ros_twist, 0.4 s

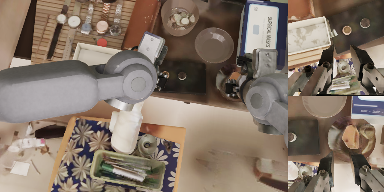R 572 -251 116, 41 4 -91, 12 -99 1, 26. L 572 -40 118, 40 -13 -91, -31 -95 0, 25. Camera 251 -54 950, 30 4 -95, 13 -99 0

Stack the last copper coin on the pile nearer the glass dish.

finished: true
